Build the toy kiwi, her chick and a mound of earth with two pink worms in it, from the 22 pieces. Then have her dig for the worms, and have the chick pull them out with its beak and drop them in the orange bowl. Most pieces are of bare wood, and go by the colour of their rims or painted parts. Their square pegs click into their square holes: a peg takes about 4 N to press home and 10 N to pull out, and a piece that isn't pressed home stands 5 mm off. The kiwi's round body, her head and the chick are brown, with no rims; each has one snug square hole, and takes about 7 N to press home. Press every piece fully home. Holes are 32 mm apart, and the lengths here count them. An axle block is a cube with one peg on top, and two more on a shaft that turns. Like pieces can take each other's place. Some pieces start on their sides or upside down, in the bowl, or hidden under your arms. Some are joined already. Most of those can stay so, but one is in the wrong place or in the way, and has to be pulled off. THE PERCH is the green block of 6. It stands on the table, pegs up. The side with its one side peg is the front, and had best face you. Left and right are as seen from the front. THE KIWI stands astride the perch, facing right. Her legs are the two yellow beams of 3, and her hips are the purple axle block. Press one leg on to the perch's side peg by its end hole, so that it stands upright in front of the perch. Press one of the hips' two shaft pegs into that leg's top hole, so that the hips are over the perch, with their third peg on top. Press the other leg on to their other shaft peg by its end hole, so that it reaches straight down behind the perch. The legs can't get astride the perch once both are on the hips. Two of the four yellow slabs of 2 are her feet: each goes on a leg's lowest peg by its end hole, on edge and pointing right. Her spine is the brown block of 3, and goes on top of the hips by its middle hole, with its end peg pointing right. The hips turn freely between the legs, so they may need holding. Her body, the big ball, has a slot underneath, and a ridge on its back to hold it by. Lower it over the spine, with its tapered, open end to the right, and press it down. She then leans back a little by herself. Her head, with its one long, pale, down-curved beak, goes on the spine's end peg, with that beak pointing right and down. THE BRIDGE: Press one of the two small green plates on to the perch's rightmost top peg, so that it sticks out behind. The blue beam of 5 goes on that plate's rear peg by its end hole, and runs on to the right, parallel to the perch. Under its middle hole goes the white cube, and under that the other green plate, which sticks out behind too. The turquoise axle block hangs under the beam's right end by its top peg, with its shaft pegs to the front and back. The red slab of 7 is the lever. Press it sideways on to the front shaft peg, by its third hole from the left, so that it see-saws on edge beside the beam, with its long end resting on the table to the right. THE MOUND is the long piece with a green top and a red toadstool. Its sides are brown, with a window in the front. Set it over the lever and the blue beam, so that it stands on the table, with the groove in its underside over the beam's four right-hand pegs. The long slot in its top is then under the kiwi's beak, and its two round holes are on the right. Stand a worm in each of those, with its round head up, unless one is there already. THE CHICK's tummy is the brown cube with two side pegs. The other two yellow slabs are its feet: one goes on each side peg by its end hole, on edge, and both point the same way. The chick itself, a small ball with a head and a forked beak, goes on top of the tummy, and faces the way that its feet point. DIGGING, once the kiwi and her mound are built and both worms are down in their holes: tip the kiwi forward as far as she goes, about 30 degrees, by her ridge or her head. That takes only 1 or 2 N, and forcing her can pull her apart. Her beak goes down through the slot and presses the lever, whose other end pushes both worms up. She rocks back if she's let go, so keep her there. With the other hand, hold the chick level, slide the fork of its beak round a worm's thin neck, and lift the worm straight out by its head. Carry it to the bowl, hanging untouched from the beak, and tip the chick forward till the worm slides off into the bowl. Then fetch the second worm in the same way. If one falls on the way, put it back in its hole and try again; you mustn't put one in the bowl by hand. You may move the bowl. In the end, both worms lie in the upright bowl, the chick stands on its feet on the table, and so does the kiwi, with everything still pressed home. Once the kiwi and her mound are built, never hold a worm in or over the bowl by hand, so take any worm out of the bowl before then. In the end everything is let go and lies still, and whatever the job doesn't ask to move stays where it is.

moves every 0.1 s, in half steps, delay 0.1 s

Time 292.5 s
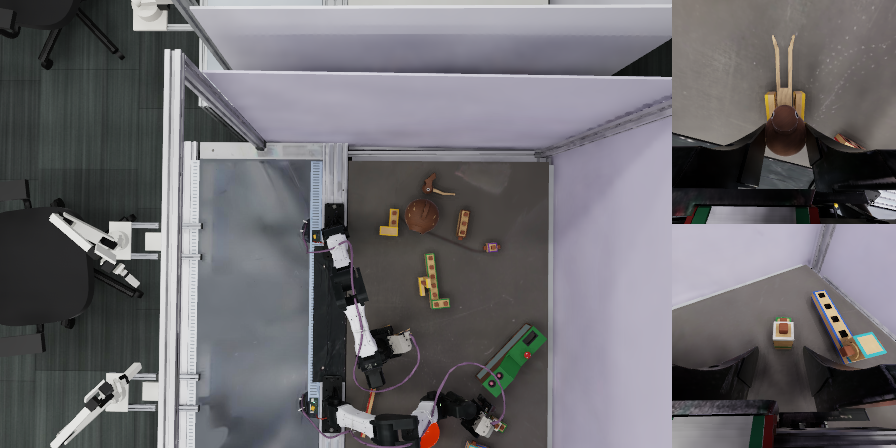C588 R619995093583526450449499414061 L527992164547587514532498405070

R502494498
R502492498
R502492498
R502492498
R502492498
R502494500
R502492498
R502494498
R504494496
R506494492
R512494488
R516494484
